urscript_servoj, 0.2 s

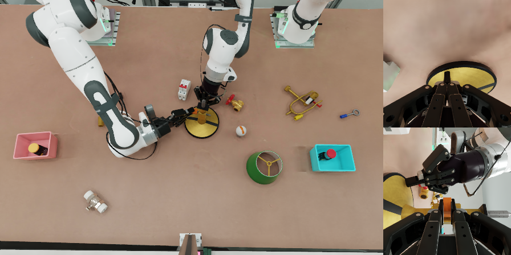R joints 16 66 11 -76 76 93 129, 482 -4 104, -51 86 0, 0 0 100, 13. L joints 79 -50 -135 -118 -84 163 -143, 425 48 28, 34 -22 -91, 52 86 -1, 0. Camera 889 6 1027, -34 -1 -94, -1 100 0
servoj([0.2817, 1.1446, 0.1877, -1.3237, 1.3323, 1.6229, 2.2497]) # right
rq_move(218) # right
servoj([1.3807, -0.8656, -2.3479, -2.0510, -1.4700, 2.8477, -2.4978]) # left
rq_move(255) # left

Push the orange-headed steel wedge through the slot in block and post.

servoj([0.2851, 1.1489, 0.1898, -1.3121, 1.3333, 1.6234, 2.2562]) # right
rq_move(255) # right
servoj([1.3966, -0.9033, -2.3763, -2.0288, -1.4720, 2.8287, -2.5052]) # left
rq_move(254) # left
